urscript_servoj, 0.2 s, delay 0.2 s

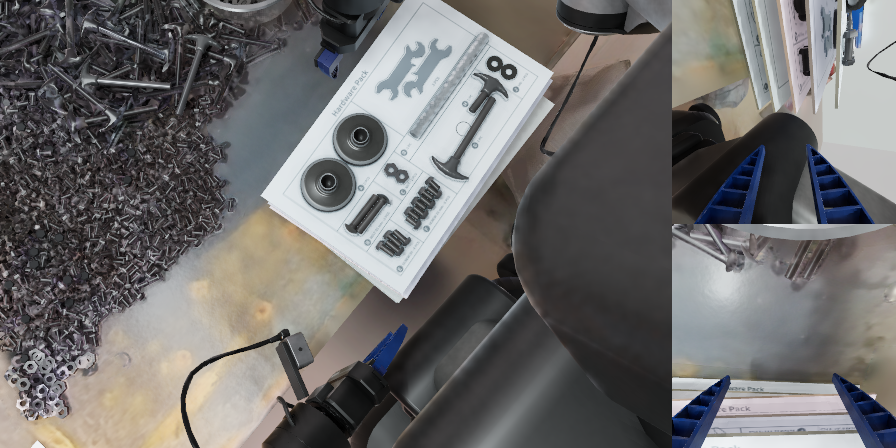R joints -52 -34 48 -55 122 -75 107, 413 -237 67, -2 -1 -100, 13 -99 0, 102. L joints 7 35 -39 -75 -61 -54 -40, 99 39 51, 2 -93 -36, -7 -36 93, 40. Camera 152 99 1002, 12 -13 -99, -74 -67 0
servoj([-0.9090, -0.5965, 0.8389, -0.9576, 2.1219, -1.3124, 1.8658]) # right
rq_move(0) # right
servoj([0.1262, 0.6106, -0.6863, -1.3070, -1.0568, -0.9481, -0.6964]) # left
rq_move(154) # left

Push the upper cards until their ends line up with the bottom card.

servoj([-0.8474, -0.6502, 0.8570, -1.1044, 2.1336, -1.3307, 1.8631]) # right
servoj([0.1276, 0.6091, -0.6858, -1.3069, -1.0566, -0.9481, -0.6959]) # left
rq_move(156) # left
